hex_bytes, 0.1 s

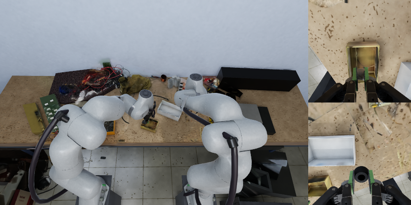R 240 1093 654, 0 100 1, 91 0 -40, 30. L -35 1167 590, 0 100 1, 34 -1 94, 15. Camera 1262, 1 84 54, 100 -1 0

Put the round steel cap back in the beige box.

80D75D81A800800800FFF7DD80887F7FD807802FFF
